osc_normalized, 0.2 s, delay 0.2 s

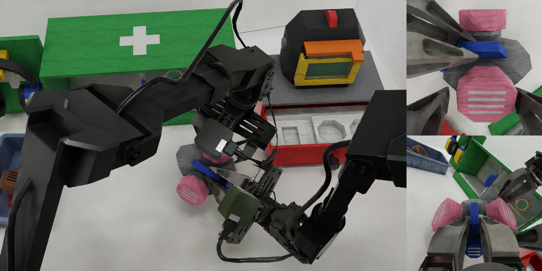R 278 12 118, 74 63 -24, 64 -55 54, 12. L 327 -5 133, -7 23 -97, 60 79 15, 69. Camera -104 59 826, 55 -4 -83, -7 -100 0

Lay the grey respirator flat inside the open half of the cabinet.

[-0.001, 0.000, 0.003, 0.000, 0.000, 0.000, 1.00, -0.012, 0.035, 0.088, -0.052, -0.041, 0.426, -1.00]
